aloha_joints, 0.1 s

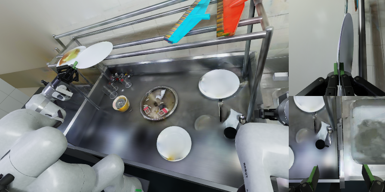R joints -3 -64 -7 -161 -3 125 -7, 346 -356 402, 48 1 -88, 2 -100 0, 88. L joints 49 -18 8 -129 -99 80 -156, 451 510 650, 73 -63 24, 23 -10 -97, 5. Camera 0 -205 959, 53 49 -69, 30 -87 -39
[0.859, -0.319, 0.132, -2.253, -1.720, 1.393, -2.721, 0.06, -0.054, -1.113, -0.123, -2.803, -0.050, 2.180, -0.125, 1.00]

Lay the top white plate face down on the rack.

[0.851, -0.340, 0.119, -2.279, -1.784, 1.447, -2.716, 0.00, -0.054, -1.113, -0.123, -2.803, -0.050, 2.180, -0.125, 1.00]
